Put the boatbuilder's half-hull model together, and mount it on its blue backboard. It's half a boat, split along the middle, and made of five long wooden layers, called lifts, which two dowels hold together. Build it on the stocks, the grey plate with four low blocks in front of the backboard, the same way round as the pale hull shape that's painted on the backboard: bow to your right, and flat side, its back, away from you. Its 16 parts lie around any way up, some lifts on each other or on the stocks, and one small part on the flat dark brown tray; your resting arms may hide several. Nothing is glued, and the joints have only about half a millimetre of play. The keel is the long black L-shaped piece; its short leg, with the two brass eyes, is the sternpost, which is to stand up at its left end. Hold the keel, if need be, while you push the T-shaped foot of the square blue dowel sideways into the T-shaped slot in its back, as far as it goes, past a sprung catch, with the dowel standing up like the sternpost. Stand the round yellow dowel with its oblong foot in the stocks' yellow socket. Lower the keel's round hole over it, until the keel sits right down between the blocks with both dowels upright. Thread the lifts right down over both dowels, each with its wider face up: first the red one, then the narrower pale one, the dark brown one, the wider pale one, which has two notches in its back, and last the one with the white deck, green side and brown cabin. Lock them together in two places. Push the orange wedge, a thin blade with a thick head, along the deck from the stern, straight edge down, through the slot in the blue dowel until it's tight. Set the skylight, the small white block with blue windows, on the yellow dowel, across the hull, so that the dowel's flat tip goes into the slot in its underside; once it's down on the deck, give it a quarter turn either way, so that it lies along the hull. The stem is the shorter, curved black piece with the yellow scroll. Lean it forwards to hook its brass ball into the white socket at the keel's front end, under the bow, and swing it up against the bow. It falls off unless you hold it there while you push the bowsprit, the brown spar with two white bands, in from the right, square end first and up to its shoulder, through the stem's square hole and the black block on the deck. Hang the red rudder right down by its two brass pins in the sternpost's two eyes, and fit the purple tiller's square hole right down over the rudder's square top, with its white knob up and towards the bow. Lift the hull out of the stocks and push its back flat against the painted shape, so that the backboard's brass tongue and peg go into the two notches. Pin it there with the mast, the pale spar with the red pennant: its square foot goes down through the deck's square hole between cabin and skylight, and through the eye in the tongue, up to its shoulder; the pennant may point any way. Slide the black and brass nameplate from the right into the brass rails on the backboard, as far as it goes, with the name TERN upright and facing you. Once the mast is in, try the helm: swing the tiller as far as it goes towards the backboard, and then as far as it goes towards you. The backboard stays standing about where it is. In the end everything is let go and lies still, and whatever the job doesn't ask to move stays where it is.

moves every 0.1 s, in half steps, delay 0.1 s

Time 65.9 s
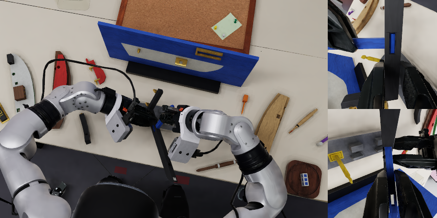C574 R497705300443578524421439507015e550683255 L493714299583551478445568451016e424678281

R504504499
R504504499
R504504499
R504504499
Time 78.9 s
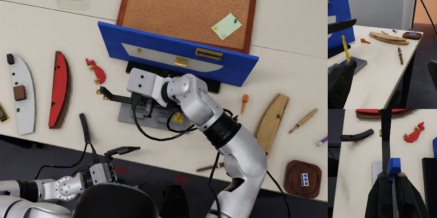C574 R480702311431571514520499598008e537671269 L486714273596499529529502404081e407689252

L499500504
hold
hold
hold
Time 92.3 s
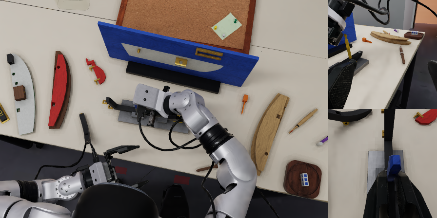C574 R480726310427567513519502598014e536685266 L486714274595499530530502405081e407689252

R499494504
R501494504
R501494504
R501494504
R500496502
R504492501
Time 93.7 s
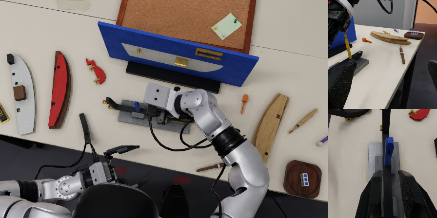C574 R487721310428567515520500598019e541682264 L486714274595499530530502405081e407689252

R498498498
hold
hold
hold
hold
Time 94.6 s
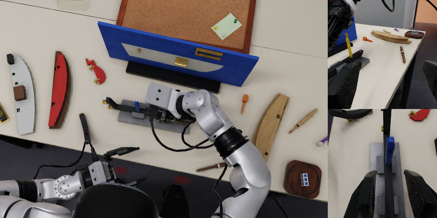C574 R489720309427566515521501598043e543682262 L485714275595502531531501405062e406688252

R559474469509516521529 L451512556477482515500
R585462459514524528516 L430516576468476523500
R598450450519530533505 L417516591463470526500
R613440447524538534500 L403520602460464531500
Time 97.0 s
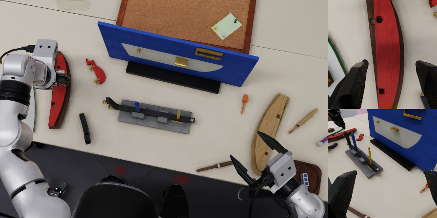C574 R543699283438519576577500564080e561661214 L426725331504597525600498492054e424668283

L497492505
L500496502
hold
hold
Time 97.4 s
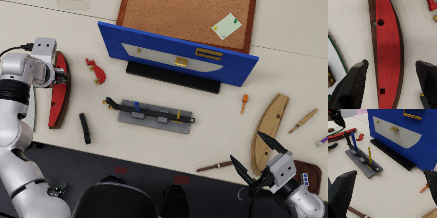C574 R543699283438520576577500564080e561661214 L426724332503597526600498493054e424668283

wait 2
L499516506500498498500
L500530510
L494536511498498500500
L491522508
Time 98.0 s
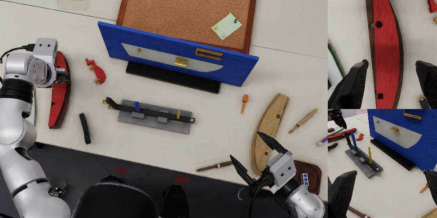C574 R543699283438520576577500564080e561661214 L427727333505597525600496494054e426669284

L491520506
L493518506
L497520505
L495518505
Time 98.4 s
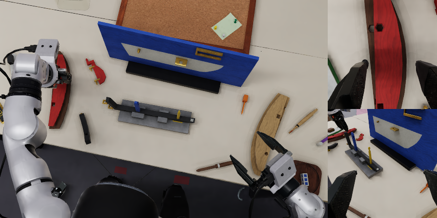C574 R543699283438520576577500564080e561661214 L426731334506597525600496494054e431670286

L495516505
L495516505
L493514506
L489508504
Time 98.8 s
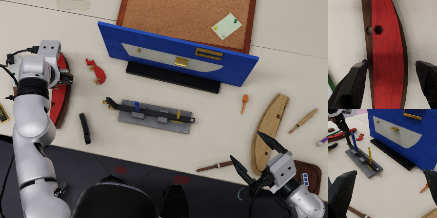C574 R543699283438520576577500564080e561661214 L427734335506597525600495494054e435672287

L490504502
L492500502
L494500501
L496500501498502502460
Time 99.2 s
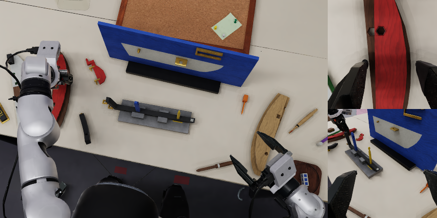C574 R543699283438520576577500564080e561661214 L426735335506596526600496495054e437673287

L496502501498502502460
L498500502498502502460
L498500502498500502466
L498500500498500500466
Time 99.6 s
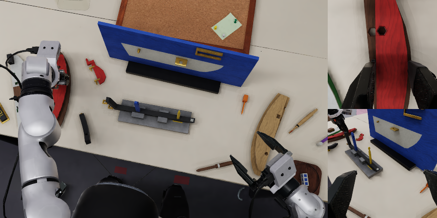C574 R543699283438520576577500564080e561661214 L426735335505597526600497494034e437673287

L498500500498500500466
hold
hold
hold
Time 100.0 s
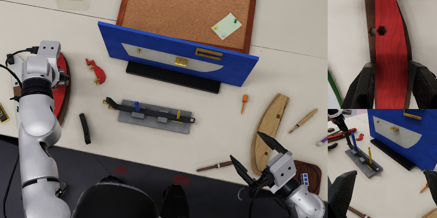C574 R543699283438520576577500564080e561661214 L426735335504597526600497494034e437673287

hold
L500492498
L500486498
L509474494500506500490
L514464491500512500490
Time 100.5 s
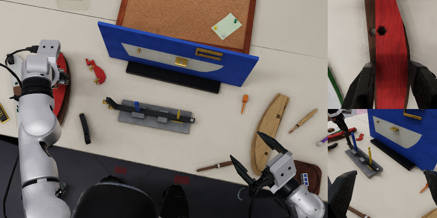C574 R543699283438520576577500564080e561661214 L426733335504597525600498494034e436672287

L532450485499520496490
L570446485496530491490
L597446477492550493490
L615446473492568493490
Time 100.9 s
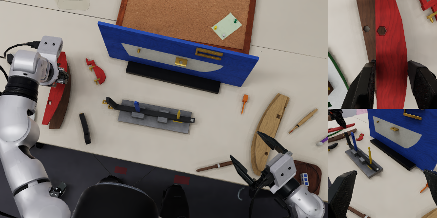C574 R543699283438520576577500564080e561661214 L430724333506597523598498482034e428667285

L634448465493582495490
L635450463496584501490
L637454454500584500490
L633456451502584498490
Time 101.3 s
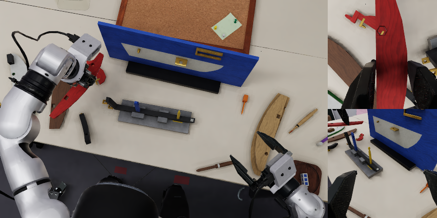C574 R543699283438520576577500564080e561661214 L452715328517597515579496439034e431660286

L628458448503584493490
L628460448505586493490
L624468441505586493490
L624476437505584495490
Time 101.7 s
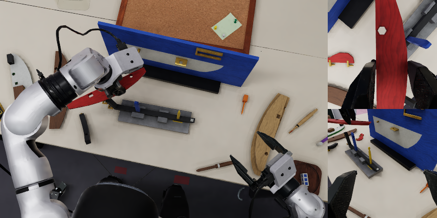C574 R543699283438520576577500564080e561661214 L474708319524597506540496408034e437655287

L615486437505578497490
L606490439504572499490
L582496452504556499490
L565498462502544500490
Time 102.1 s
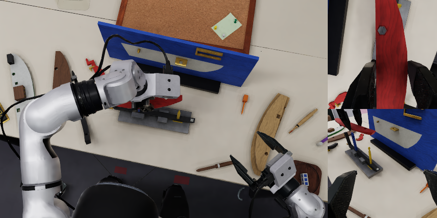C574 R543699283438520576577500564080e561661214 L493706308524597496495497400034e447652287

L537508480502524498490
L524516489501514496490
L514510497501504496490
L513502495
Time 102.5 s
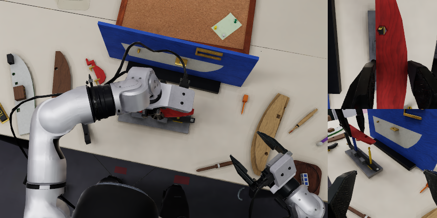C574 R543699283438520576577500564080e561661214 L498708305523597494481498402034e452653287

L511496496
L509494496
L509494496
L509494496
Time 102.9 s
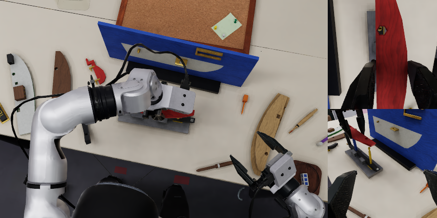C574 R543699283438520576577500564080e561661214 L498709305522597494480498402034e452653288

L509496496
L505498497
L503500497
hold
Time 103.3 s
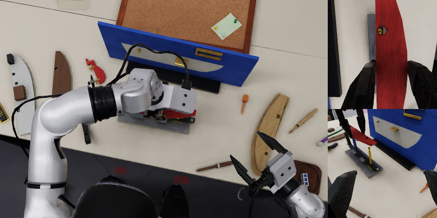C574 R543699283438520576577500564080e561661214 L499708304524597494480499402034e452653288

hold
hold
L498504502498498498490
L497510507496498499490
L497508507
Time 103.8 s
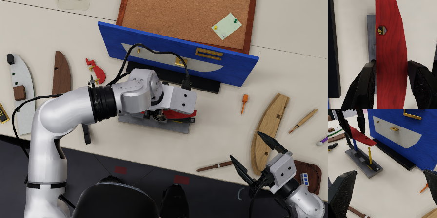C574 R543699283438520576577500564080e561661214 L499709304524597493480498402034e452654288

L498506509
L497508505
L497506505
L497502505
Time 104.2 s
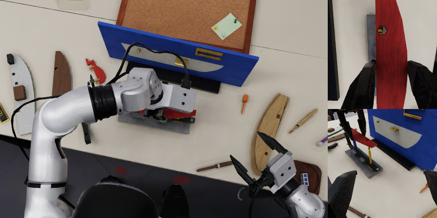C574 R543699283438520576577500564080e561661214 L499710305525596491480496402034e452655288

L499500504
L499500504
L499500504
L497500505
L499500504
hold
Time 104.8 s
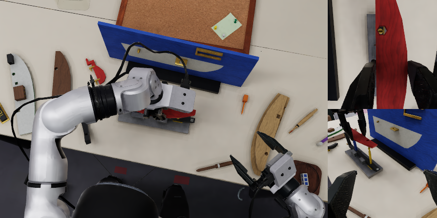C574 R543699283438520576577500564080e561661214 L499710305525597492480497402034e452655288

hold
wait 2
L500500500500498498490
L498502498
L498504498
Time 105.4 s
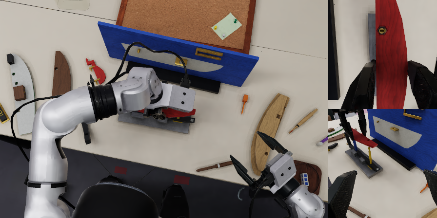C574 R543699283438520576577500564080e561661214 L499710305525597492481497402034e452655288

L499506496
L499508496
L501510496
L501514496
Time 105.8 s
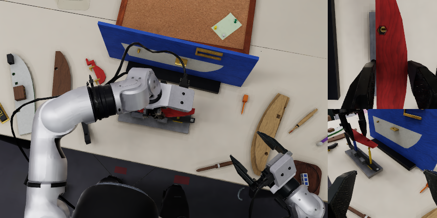C574 R543699283438520576577500564080e561661214 L499711306525597493482498402034e451656288

L501516496
L503518495
L503518495
L501518496
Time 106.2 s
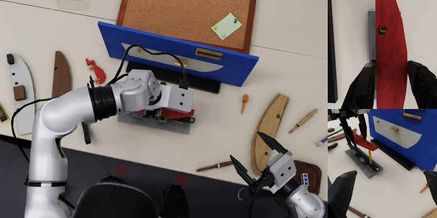C574 R543699283438520576577500564080e561661214 L499714305525596492482497402034e451657288

L500518498
L500516498
L502516500
L500518500
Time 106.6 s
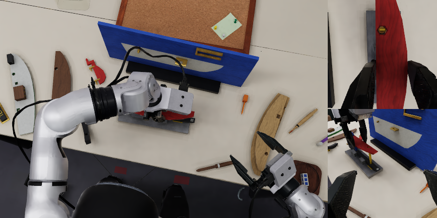C574 R543699283438520576577500564080e561661214 L499717305526596492481497402034e451659289

L500516500
L500516500
L500518500
L500516500
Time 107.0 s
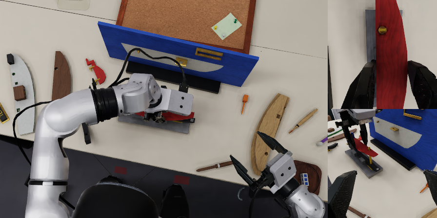C574 R543699283438520576577500564080e561661214 L499719305526596492482497402034e452661289

L500516498
L500516498
L500516498
L500518498
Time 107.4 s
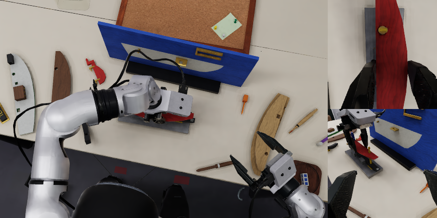C574 R543699283438520576577500564080e561661214 L499722305526596492482497402034e452662289

L500518500
L500516500
L500516500
L500518498
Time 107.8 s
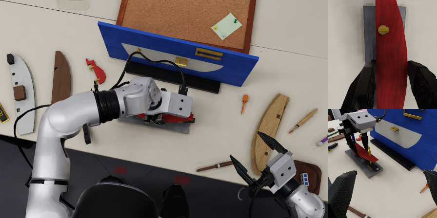C574 R543699283438520576577500564080e561661214 L499724305526596492482497402034e452664289

L500518498
L502516500
L500518500
L500516498
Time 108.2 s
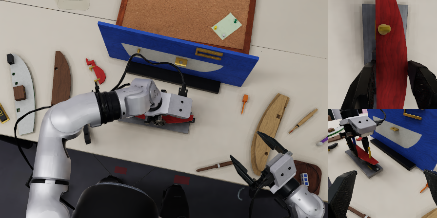C574 R543699283438520576577500564080e561661214 L499727305526596492482497402034e452665289

L500514498
L500512498
L500514498
L500514498
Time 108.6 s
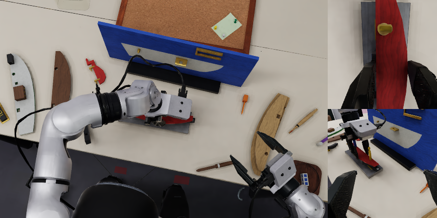C574 R543699283438520576577500564080e561661214 L499729305526596492482497402034e452667289

L500510498
L500506498
L500506498
L500504498
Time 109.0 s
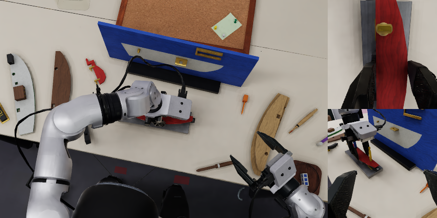C574 R543699283438520576577500564080e561661214 L499730305526596492482497402034e453667289

L500504498
L500504498
L500504498
L500500500
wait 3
L500500500500500500514
L500500500500500500512
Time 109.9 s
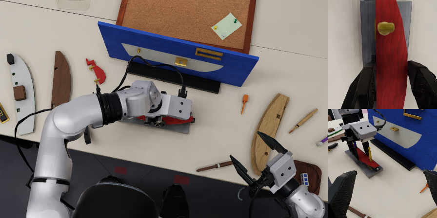C574 R543699283438520576577500564080e561661214 L499730305526596492482497402034e453668289

L500500500500500500510
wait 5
L498490500
L496484501
L492468502
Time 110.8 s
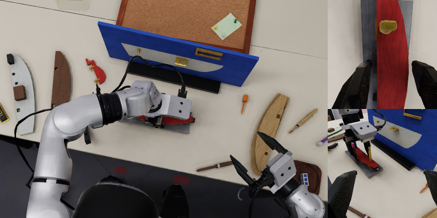C574 R543699283438520576577500564080e561661214 L499730306526596492482497402045e452667289

L490456500
L488454501
L489458496
L493474495
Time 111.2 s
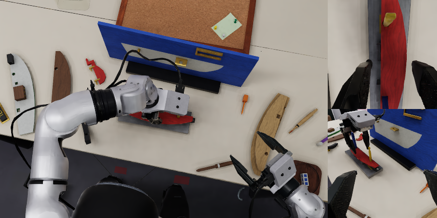C574 R543699283438520576577500564080e561661214 L497723307525597494482498402045e450663289

L497486497
L501496496
L502496498
L502496498
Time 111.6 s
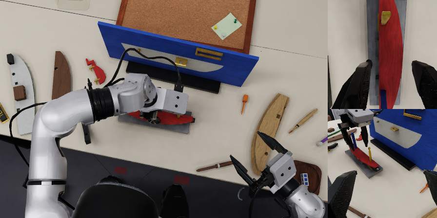C574 R543699283438520576577500564080e561661214 L496721307525597493482498402045e449661289

L502496500
hold
hold
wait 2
R505512505496510499482 L484494503499496488537
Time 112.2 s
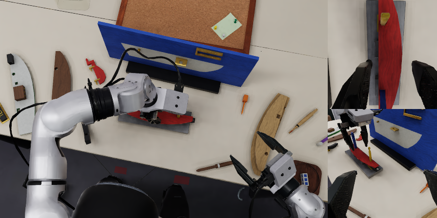C574 R543699283438520576577500564080e561661214 L496721306525596492482497402045e448661289

R512522508490518500482 L467490507499492478537
R519536512482528500490 L449486509496490464523
R521544514478534501500 L447484503495492456505
R532556516471548498500 L425474504499484439500
